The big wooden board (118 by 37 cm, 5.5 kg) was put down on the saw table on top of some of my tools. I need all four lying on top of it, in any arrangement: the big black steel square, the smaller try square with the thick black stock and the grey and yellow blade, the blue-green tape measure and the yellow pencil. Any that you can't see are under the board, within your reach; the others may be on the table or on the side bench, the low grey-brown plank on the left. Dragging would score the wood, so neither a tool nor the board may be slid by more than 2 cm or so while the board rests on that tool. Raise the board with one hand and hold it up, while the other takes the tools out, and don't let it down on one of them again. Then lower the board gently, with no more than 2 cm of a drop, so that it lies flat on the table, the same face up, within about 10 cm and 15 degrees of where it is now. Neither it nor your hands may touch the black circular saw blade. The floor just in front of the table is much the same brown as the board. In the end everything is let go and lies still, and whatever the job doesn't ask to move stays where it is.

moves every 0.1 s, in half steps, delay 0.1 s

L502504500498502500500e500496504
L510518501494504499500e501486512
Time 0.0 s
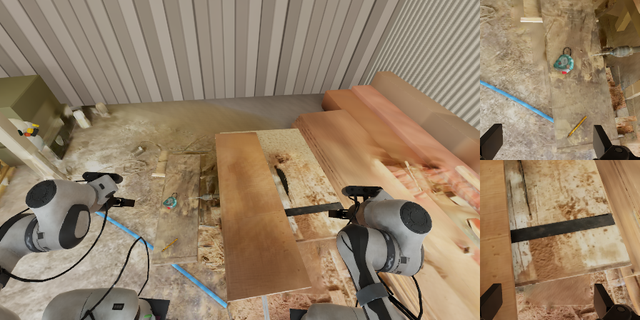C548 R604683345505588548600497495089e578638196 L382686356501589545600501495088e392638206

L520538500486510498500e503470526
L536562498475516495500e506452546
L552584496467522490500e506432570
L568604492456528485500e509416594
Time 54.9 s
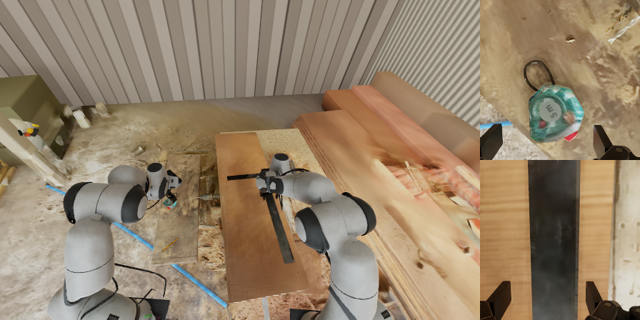C548 R550762410497600496599503515075e568633313 L392781420494599512577512438088e403636328

R592434515496442498500 L518564532
R628466527498422498500 L511562525
R645492535498412498500 L505558522
R648506541496408500500 L502554520
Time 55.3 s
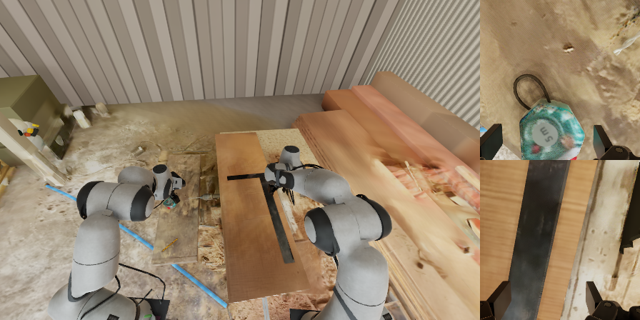C548 R562752413497600497591504541075e574629310 L394789423493599510577512437088e405643333

R642510543496406500500 L500552518503498496500
R639512550496406500493 L497546508505498495500
R637514554498406498493 L492538501505498495500
R636516558498406498495 L487530490505500495500
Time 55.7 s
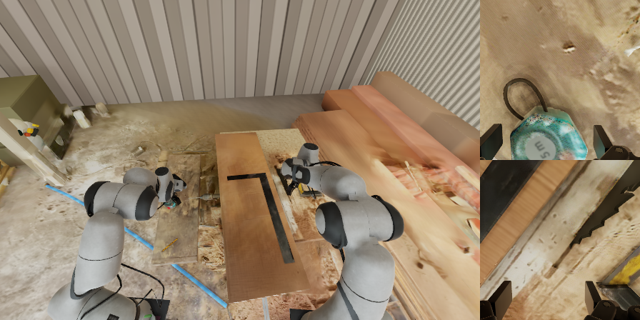C548 R582751416496600496567505574074e582630312 L394795424493599509578511438088e405647336

R636518558496406500500 L484524482505500495500
R619518554496414500500 L483520476505502495500
R605518550496422500500 L484516472503502496500
R577518541496438498500 L489510479503504496500
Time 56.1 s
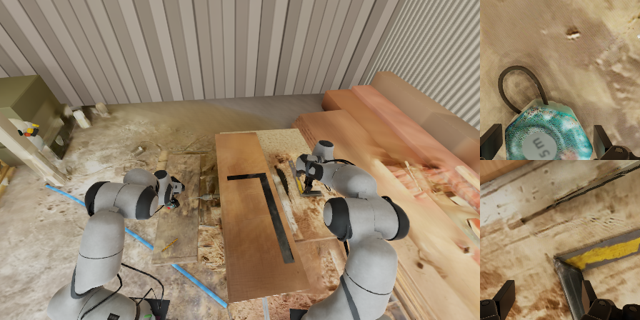C548 R605752423497600496521504598068e591635317 L391799421493599510579512439088e404649337

R555516536496448498500 L496506486505504495500
R542520531496464498500 L501502494505504495500
R542526527496476498500 L503500496505502495500
R533524522494488497500 L503500496503502496460
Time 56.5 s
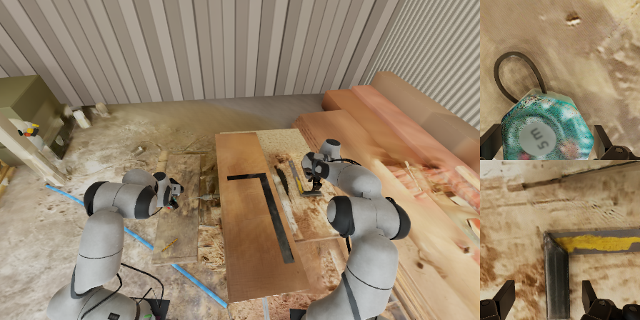C548 R613753426497600496498504600068e596639319 L389800420493599510578512439088e403649337

R524520517494494497500 L503500496503502496460
R514516514494496497500 L502500496504502498460
R507512511496498497500 L500498496502502498460
R507510509496498497500 L500498496502502500460
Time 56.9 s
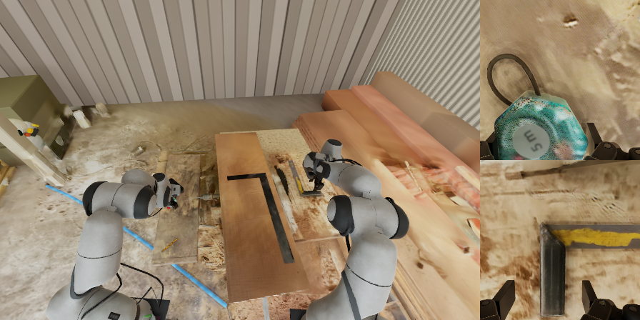C548 R616755428497600496493504600068e597642321 L390801420494599511578512439076e403649337

R509510509496498497500 L500498496500502500460
R509508509 L501478494
R507506509 L501458492
R505502507 L505424489
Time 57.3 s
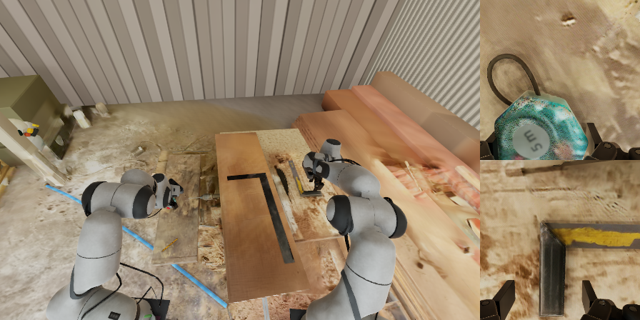C548 R616756428498600494492506599068e598643322 L390800419495599512578512438076e402648337

R500498504 L507392489
L507390487
R498496498 L504398483
R498498496 L504430483
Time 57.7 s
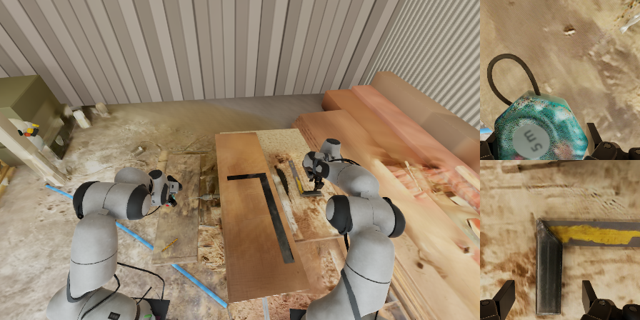C548 R617756429498600494492506599068e598645323 L390792419496599513578512438076e402642333

R500498496 L502460484
R500498496 L501480488
R500498496 L497490492
R500498496 L498490496
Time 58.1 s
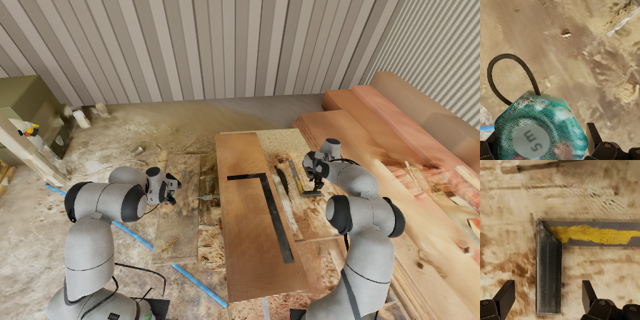C548 R617756429498600494492506600068e598645323 L391784418496599513578511439076e402637328

R500498496 L498488500
R500498496 L500488502
R500498496 L500488502
R500498496 L498492504
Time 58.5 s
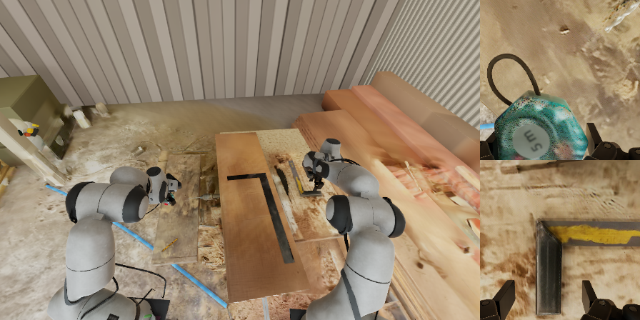C548 R617756429498600494492506600068e598645323 L391784417495599512577511438076e403637328

R500498496 L497496504
R500498496 L496500502
R500498496
R500498496 L500504502
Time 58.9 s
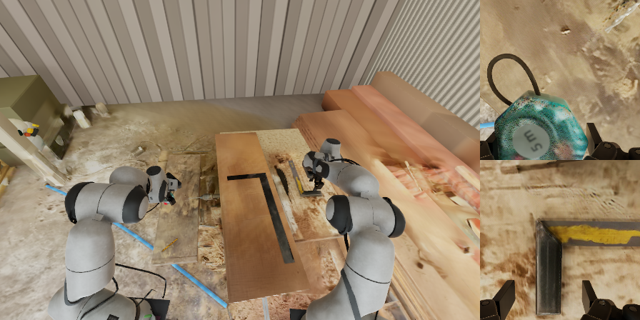C548 R617756429498600494492506600068e598645323 L391783417494599512577512438076e403636327

R500498496 L500504504
R500500496 L500502504
L500502504
L500504502
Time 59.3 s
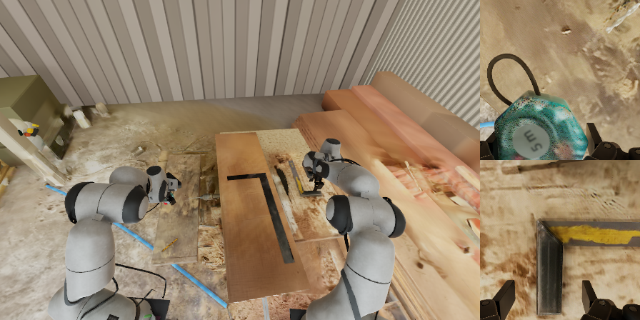C548 R617756429498600494492506600068e598644323 L391782417494599512578512438076e403636327

L500504502
L500504502
L500504502
L500504502
L500504502
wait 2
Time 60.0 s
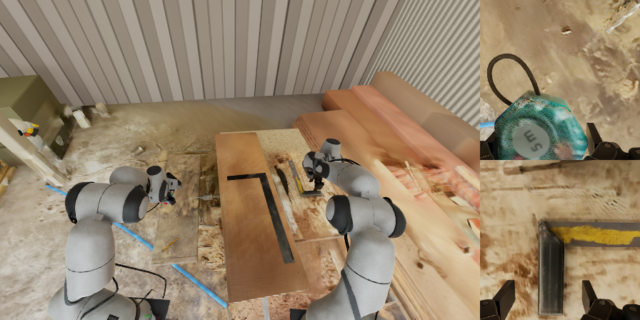C548 R617756428498600494492506600068e598644323 L391783417494599512578512438076e403636327

hold
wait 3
R500518502 L504482500
R498538500 L508462499
R498564500500502500500 L514422498
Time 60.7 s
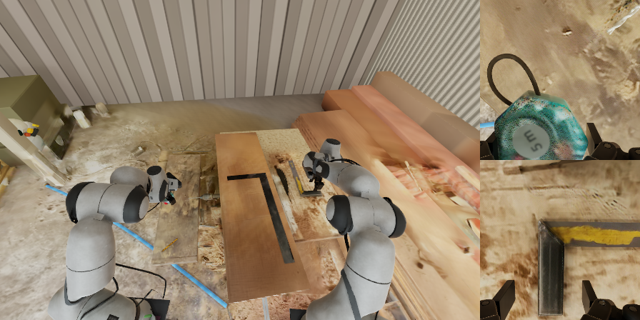C548 R617756428498600494492506600068e598644323 L391783418494599512578512438076e403636327

R498584500 L519386494
R498582504 L527346491
R499572506 L533324486
R499556508 L566348478498496498490
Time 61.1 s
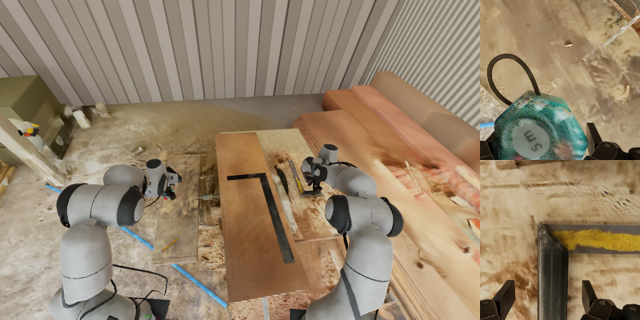C548 R616766427498600493493506600068e598647324 L393769420494599512577512438076e403630322

R499544510 L595380472496492498490
R501538510 L633434470494488497490
R501538510 L658472473492486499490
R501530510 L673496479492486499490
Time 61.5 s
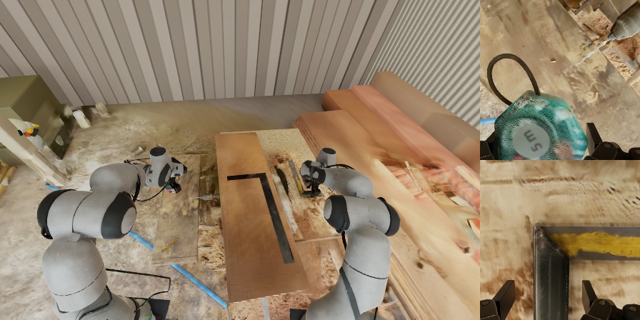C548 R616771427498600493493506600068e599649326 L407751418495599510580510441076e405623311

R501524510 L677504485490486499490
R501516510502502498460 L676506493492484499490
R501514510502502498460 L673508499492484499490
R499512510500502500460 L673508501492484499490
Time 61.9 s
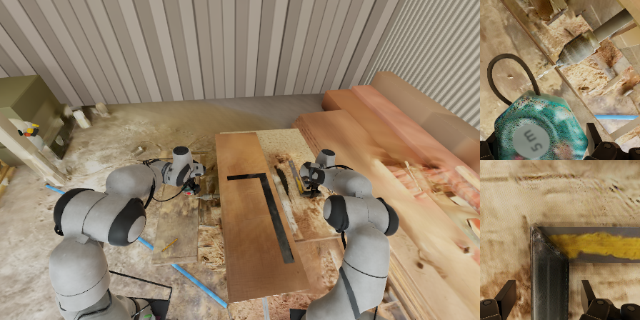C548 R616774427499600494493506600061e599650327 L434751414496600505584506447076e412625311

R499508508500500500460 L678508503490484497490
R499504508500500500460 L682508502490484497490
R499500508500500500462 L688508504489482495490
R499480506500500500463 L688510504489482495490
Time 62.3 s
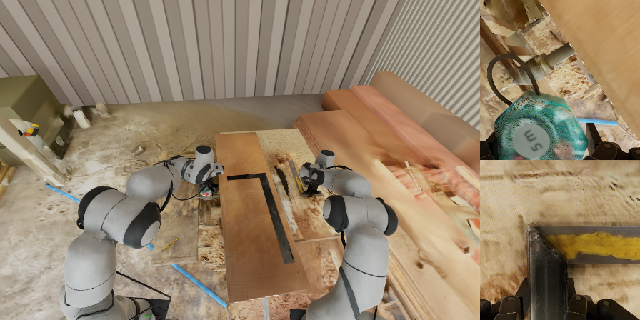C548 R616775427499600494494506600037e599651327 L459751413495600501588505453076e421630314

R501460506500500500463 L688512504489482495490
R501424506500500500463 L670518504491486495490
R500394502 L654526506491486495490
R500390496 L611548505493490495490
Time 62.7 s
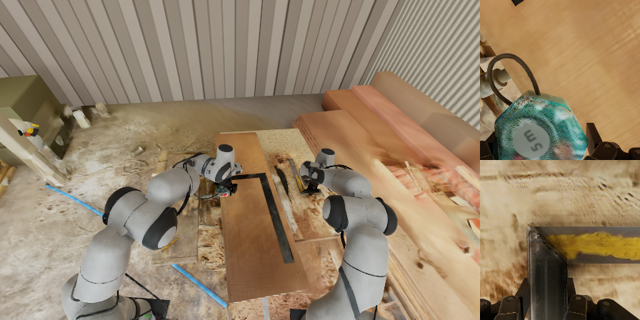C548 R616772429499600495494505600037e599651327 L484751412496600497592502460076e431639318

R499396490 L577566505495494495490
R496426484 L545570503496498497490
R496454482 L530566500
R496474480 L526550501
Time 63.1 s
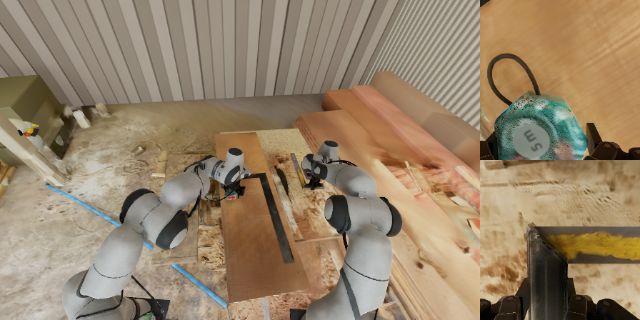C548 R617760431499600496494504600037e598647325 L492760412495600494593502463076e436648321

R498482480 L527536503501498492490
R498482482 L527526503501500492490
R498482482 L526520501501500492490
R498482484 L526514501501500492490
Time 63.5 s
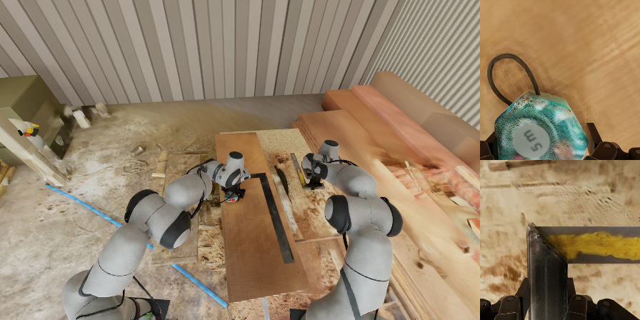C548 R617759431499600495494505600037e598646324 L493766412495600494593502463076e437651323

R498484486 L526508501501500492490
R499488490 L526506501501500492514
R499496490 L526504501501500492512
R499500492 L526504501501500492512
